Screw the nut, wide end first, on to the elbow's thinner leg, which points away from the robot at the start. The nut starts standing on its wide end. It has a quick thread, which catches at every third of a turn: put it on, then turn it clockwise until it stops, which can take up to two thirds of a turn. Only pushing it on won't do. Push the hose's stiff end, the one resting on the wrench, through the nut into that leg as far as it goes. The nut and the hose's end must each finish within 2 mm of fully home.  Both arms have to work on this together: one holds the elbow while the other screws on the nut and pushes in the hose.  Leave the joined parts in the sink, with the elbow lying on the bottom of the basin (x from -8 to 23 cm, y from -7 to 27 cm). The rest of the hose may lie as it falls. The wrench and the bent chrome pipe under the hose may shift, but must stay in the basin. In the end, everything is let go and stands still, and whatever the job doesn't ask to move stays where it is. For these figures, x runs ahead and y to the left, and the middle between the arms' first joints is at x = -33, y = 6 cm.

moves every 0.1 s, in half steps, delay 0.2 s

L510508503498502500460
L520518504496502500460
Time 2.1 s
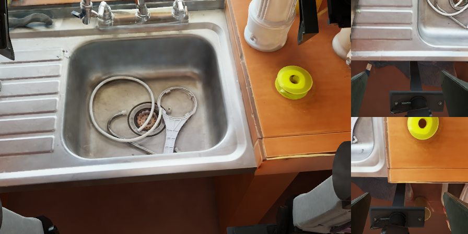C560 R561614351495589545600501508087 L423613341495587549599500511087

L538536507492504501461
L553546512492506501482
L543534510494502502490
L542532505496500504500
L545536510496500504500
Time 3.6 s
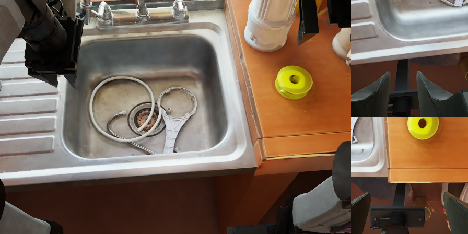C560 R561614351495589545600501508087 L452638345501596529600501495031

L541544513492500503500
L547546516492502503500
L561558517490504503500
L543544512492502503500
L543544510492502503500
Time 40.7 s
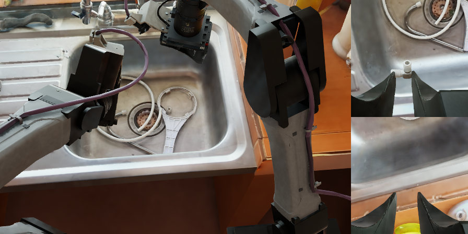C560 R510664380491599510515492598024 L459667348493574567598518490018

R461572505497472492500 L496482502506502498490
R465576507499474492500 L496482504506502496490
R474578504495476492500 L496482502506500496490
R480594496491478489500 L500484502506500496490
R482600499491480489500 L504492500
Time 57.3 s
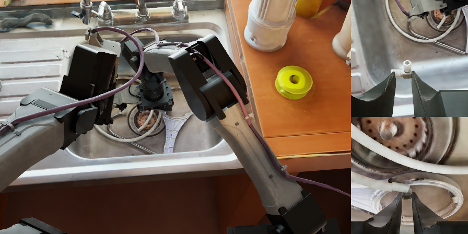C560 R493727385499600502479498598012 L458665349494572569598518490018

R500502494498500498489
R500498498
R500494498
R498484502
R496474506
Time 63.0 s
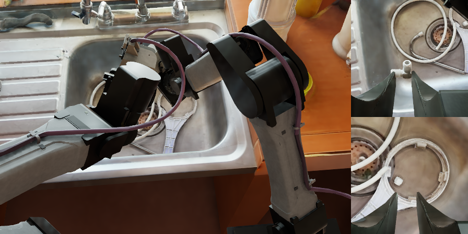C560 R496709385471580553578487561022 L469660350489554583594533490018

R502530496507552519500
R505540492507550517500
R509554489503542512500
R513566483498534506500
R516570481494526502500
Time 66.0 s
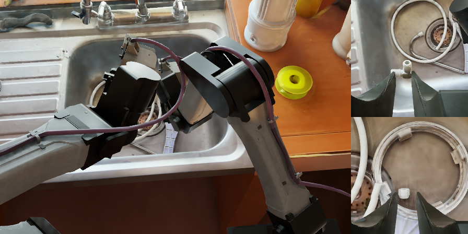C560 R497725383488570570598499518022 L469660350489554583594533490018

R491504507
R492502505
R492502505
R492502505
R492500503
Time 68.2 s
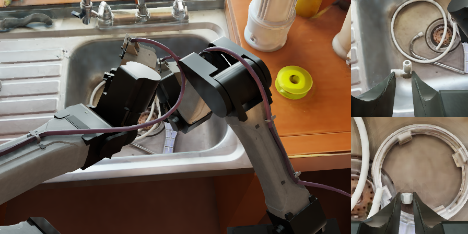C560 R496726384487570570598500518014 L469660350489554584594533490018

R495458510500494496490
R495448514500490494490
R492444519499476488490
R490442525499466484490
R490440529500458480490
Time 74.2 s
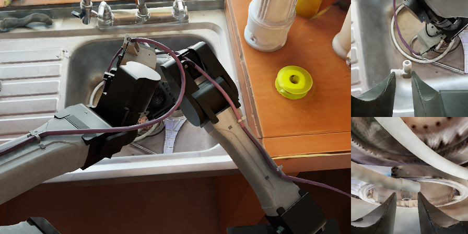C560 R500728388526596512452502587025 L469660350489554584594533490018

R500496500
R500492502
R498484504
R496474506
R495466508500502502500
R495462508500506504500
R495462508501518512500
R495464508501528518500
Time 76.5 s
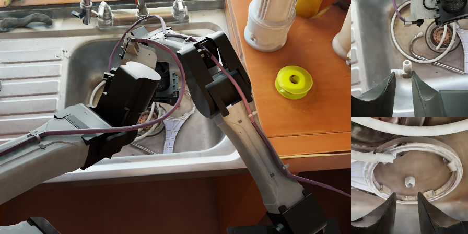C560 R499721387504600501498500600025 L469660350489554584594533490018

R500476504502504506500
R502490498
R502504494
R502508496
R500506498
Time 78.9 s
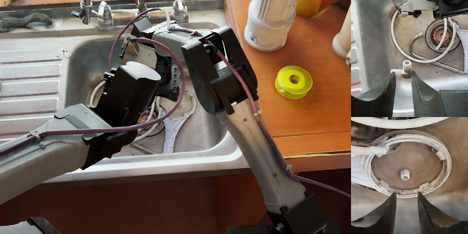C560 R498718388499600503505497600025 L469660350489554584594533490018

R510536501498506498500
R510534501
R508530501
R508530503
R506528504
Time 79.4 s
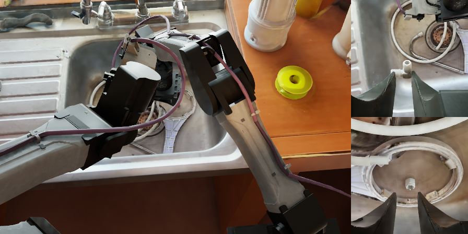C560 R499723387500600501507499600025 L469660350489554584594533490018

R505526506
R506522502
R506520502
R506516504
R505516506
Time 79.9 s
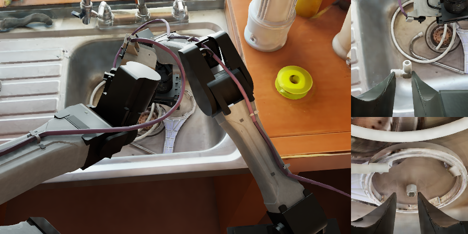C560 R499725387500600501507499600025 L469660350489554584594533490018

R506516504
R506512504
R503504508
R499496510
R497496510
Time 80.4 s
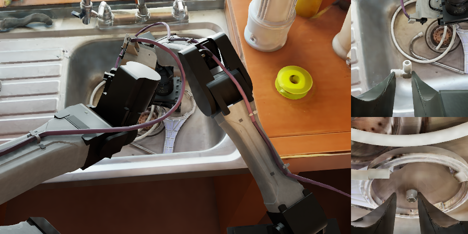C560 R500728386501600500508500600025 L469660350489554584594533490018

R498496504
hold
hold
hold
R500502498500500500475
R500502498500500500476
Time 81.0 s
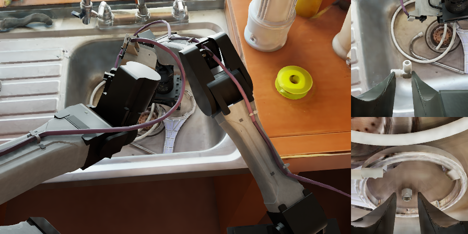C560 R500727388500600501509499600025 L469660350489554584594533490018

R500500496500500500489
R502500496498500500489
R502502496498500500489
R500498496
R500494498
R500486500
R498476504
R493460509
R488446521
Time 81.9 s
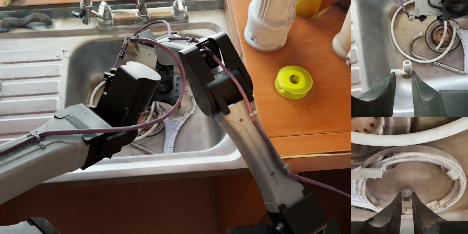C560 R501727387501600500509500600012 L469660350489554584594533490018

R486424527507498507490
R486406525507496509490
R492384519509492515490
R490362523512490523490
R490362519512488525490
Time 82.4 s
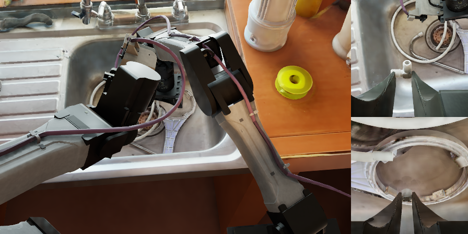C560 R502721386503600496509504600012 L469660350489554584594533490018

R495374508510484527490
R501388492504482526490
R501396486502482524490
R499388488504480526490 L504500500502500502490
R499382486506480529490 L506498500506500504490
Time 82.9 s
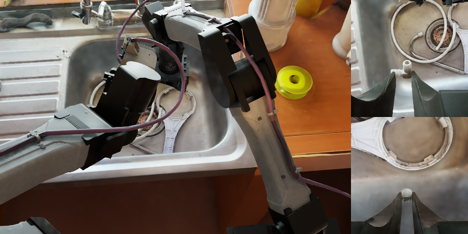C560 R504701386491600500503500600012 L469660350489554584594533490018

R499384486506480529490 L508496501507500507490
R496384480506478531490 L510496499511498513490
R492388473505476533490 L512496499514498519490
R488398471503476532490 L510496499514496521490
R485396467505474535490 L506494498518494526490
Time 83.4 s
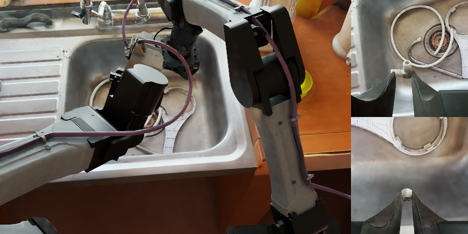C560 R506684383478598499494500600012 L474658351490548587593536491018

R483394463505472537490 L510494499522494530490
R483398463505474537490 L508494497522494532490
R481394464507472539490 L503498492519492538490
R481394460507472539490 L501500490521492540490
R481402460507472537490 L499502490519492540490
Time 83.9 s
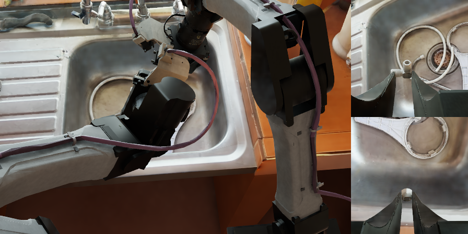C560 R506669377462593496482497598012 L481654353485531594589546498018

R479398460507472539490 L495504488517492543490
R479394456507472541490 L497502488518490546490
R479396462509474541490 L497506488514492545490
R477384468515474543490 L493512485510492551490
R475376468516472545490 L493510487508492551490
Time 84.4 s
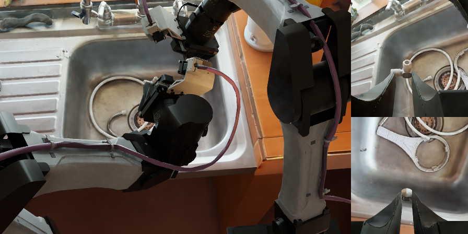C560 R506656369449585486470497595012 L488650354480509598583554512018

R476382472517476541490 L493514487502494550490
R466400469519478540490 L491518487496494552490
R461420461517480536490 L493514489496496544490
R467438463512484527490 L493512491495498536490
R469464459506490521490 L495512494494500530490
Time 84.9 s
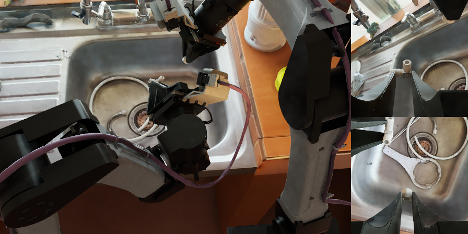C560 R503643364436575482460487591012 L490649354476495597574564522018

R469484461505492514490 L494510496494500520490
R467490459503494512490 L496510496495502512490
R469484459501494510490 L498510496497502510490
R473480464501496510490 L498510496497502508490
R476476470501498510490 L498510496498502506490
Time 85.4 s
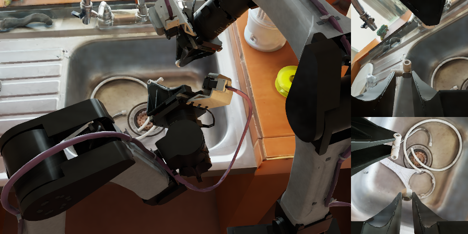C560 R500644360433572482458484589012 L489649353475495597567571521018

R478478470501498510490 L496508498
R478478470501498510490 L498506498
R477480468501496508490 L498504500
R477480468501496508490
R482478472503496508490
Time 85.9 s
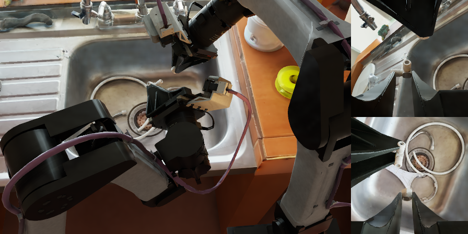C560 R498645357433572482458484589012 L489650353476495597566573520018

R486474479503498508490
R487472481503498508490
R487472481503498508490
R487472481503496508490
R487472481503496508490
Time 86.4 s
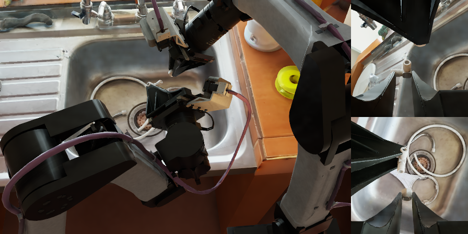C560 R497646356433572482458484589012 L488650353476495597565573520018

R489476485501496508490
R493486489500498506490
R496496494
R498500496
hold
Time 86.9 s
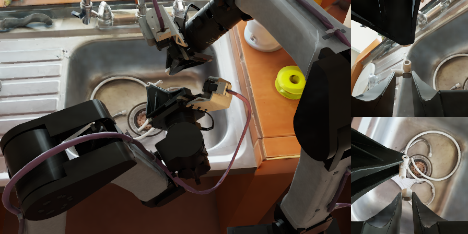C560 R495642355430570482458481589012 L489650353476495597566573520018

hold
hold
R500504496500500502490
R498508494500500506490
R497510492499500508490
R495508494499500510490
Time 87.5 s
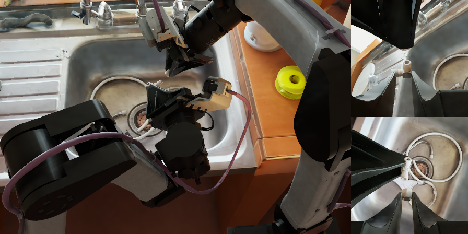C560 R495643353430569481458481589012 L489650353476495597566573520018

R492508497499500508490
R492506501500502506490
R490506501
R490506501
R488506499
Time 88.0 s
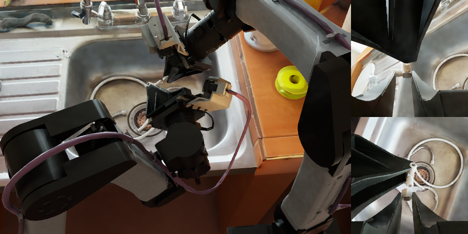C560 R494646352427565480459480589012 L489650353476495597566573520018

R488508501
R490508501
R490508499
R492508499
R492506497 L504498500
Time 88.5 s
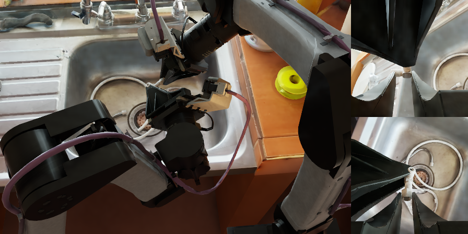C560 R492647352426565481459480589012 L488651353475495597565573520018

R494504498 L504498500
R496504498 L504498500
R496502498 L502498500
R496502498 L502498500
R496502498 L504498500
R498502498 L502498500
hold
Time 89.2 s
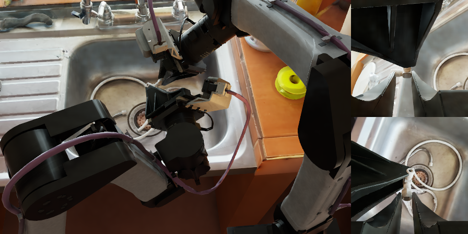C560 R492647352427565482459479589012 L488651352475495597565573520018

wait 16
R498500500486510497490
R498500500474522494490
R496500504465532491490
R496500506459536491490
R493500507455540490490
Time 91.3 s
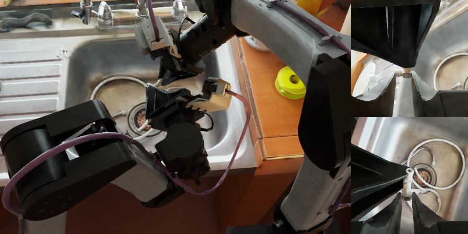C560 R492647352426565482465486593012 L488651352475495597565573520018

R495500508453540490490
R495500508453542488490
R497500508453542488490
R499500508451542488490 L504498502
R499500508451544490490 L504498502
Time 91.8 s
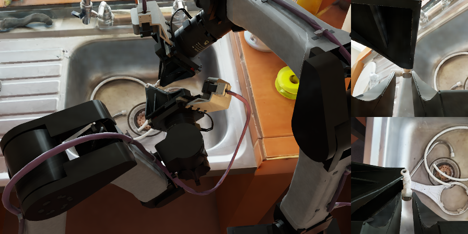C560 R491647352426566483488512599012 L488651352475495597565573520018

R499500510451544490490 L504498502
R501500510451544490490 L504498502
R501500510451544490490 L504498502
R501500510451544490490 L504498502
R501500508451544490490 L504498502
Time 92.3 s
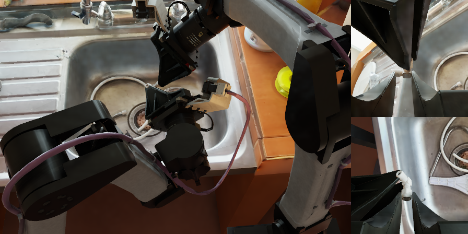C560 R491647353427566483513538592012 L488651352475495597565573521018

R501500508449544490490 L504498502
R501500508449544488490 L504498502
R503500510449544488490 L504498502
R503502508451544488490 L504498504
R503502508451544488490 L504498502
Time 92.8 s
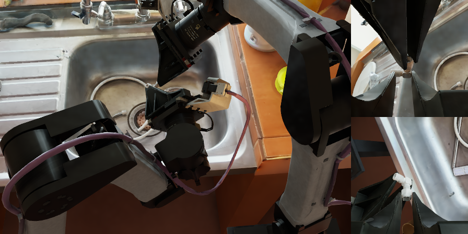C560 R491648353427566484537559572012 L488651352475495597565573521018

R503502508451544488490 L504498502
R503502508451544490490 L504498502
R503502508451544490490 L504498502
R503502508451542490490 L504498502
R503504508451542490490 L504498502
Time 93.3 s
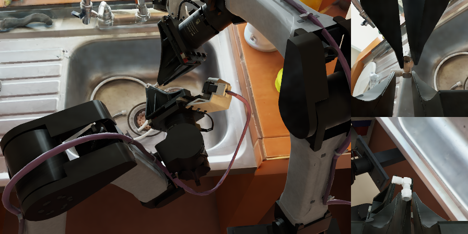C560 R491648354427567484556571542012 L488651352475495597565573520018

R504504506451544490490 L504498502
R504504506451544490490 L504498502
R504504506451544490490 L504498502
R502504506453542490490 L502498502
R502504504453542490490
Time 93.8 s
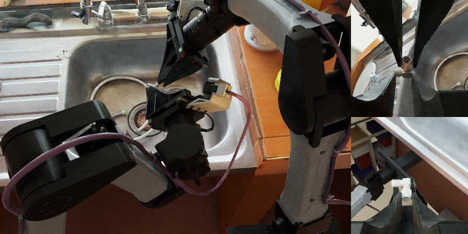C560 R491648354428568484568573506012 L488651352475495597565573520018

R502504504453542490490
R502504504453542490490
R502504504453542490490
R504504502453542490490
R504502502455542490490
